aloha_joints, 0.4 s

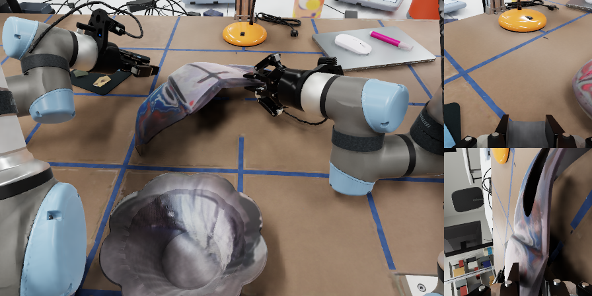R joints 99 -45 134 -245 -57 84, 507 -14 87, 67 66 -34, -33 -15 -93, 22. L joints -70 -128 -128 19 42 47, 622 247 43, 61 -57 -55, -68 -74 0, 39. Camera -68 11 481, 68 5 -73, 6 -100 -1
[-1.226, -2.226, -2.238, 0.330, 0.735, 0.821, 0.44, 1.724, -0.793, 2.337, -4.284, -0.988, 1.466, 0.25]

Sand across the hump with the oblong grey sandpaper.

[-1.224, -2.292, -2.228, 0.387, 0.740, 0.821, 0.00, 1.724, -0.793, 2.337, -4.284, -0.988, 1.466, 0.00]
